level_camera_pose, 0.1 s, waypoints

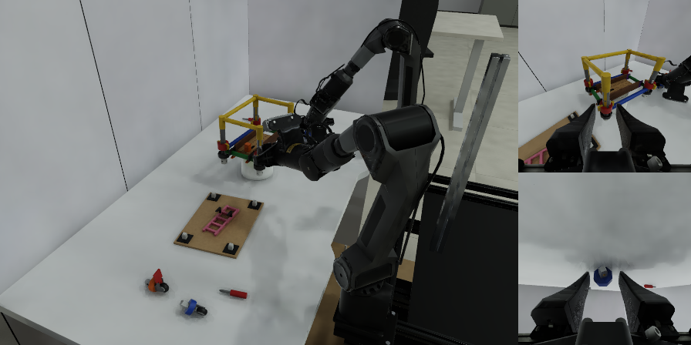R 165 621 1203, -11 78 62, -98 0 -18, 48. L 23 480 844, -45 34 82, 88 0 48, 34. Camera 643, 0 55 84, 100 0 0
R541655551489578562402500482048 L506620461455534582588500548034

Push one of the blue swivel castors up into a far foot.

R542656551488579561402500481048 L506620461455534582588501548035
